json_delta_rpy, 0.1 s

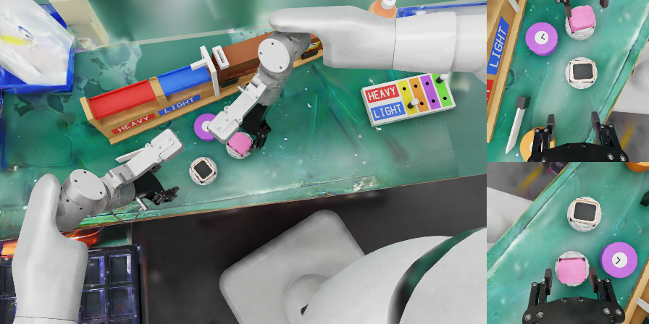R 412 -11 66, -16 44 -88, 94 34 0, 53. L 417 178 78, 7 -46 -88, -99 -14 0, 53. Camera 192 124 948, 19 -12 -97, -53 -85 0

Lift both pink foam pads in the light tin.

{"right": {"position": {"x": 1.1, "y": 0.8, "z": -1.8}, "rotation": {"roll": 0.4, "pitch": -0.1, "yaw": 0.5}}, "left": {"grip": 0.75}}
